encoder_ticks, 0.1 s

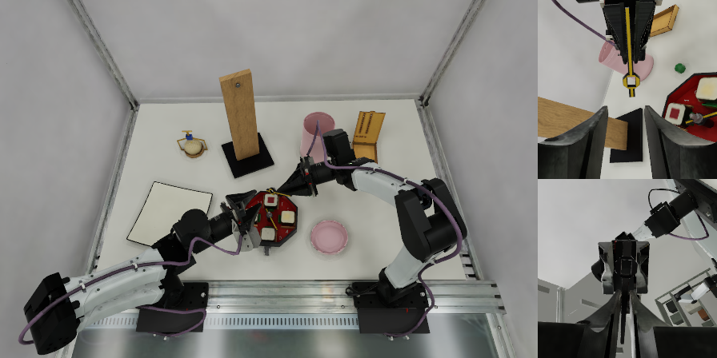R joints 24 96 55 -4 -72 84, 234 -11 215, -17 96 -22, -57 -28 -77, 6. L joints -53 45 17 25 5 53, 201 62 221, 52 -85 -7, -56 -28 -78, 36. Camera -160 2 970, 49 3 -87, 0 -100 -3
2319,3139,2677,2002,1231,3008,6,1445,2562,2237,2330,2100,2653,36

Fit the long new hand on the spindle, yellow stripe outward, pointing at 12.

2319,3139,2677,2002,1231,3008,0,1476,2634,2230,2428,2169,2623,36
